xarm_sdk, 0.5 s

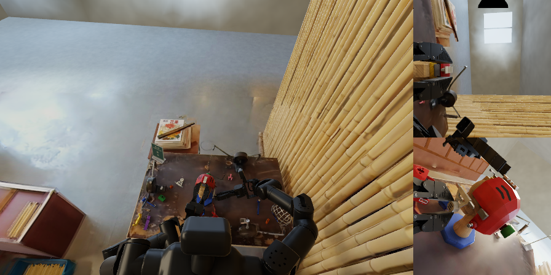R 431 -68 94, -16 91 -37, 71 -15 -69, 22. L 438 19 225, 98 -22 -1, -22 -98 -1, 29. Camera -99 -3 1261, 66 1 -75, 5 -100 2
right.set_servo_cartesian([431.0, -67.6, 94.5, -118.4, -38.7, 28.7])
right.set_gripper_position(177)
left.set_servo_cartesian([438.3, 19.0, 225.2, -151.7, -89.1, -41.1])
left.set_gripper_position(230)

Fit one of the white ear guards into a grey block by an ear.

right.set_servo_cartesian([434.4, -58.4, 97.8, -118.5, -38.7, 28.7])
right.set_gripper_position(0)
left.set_servo_cartesian([438.3, 19.0, 225.2, -158.6, -89.1, -34.3])
left.set_gripper_position(238)
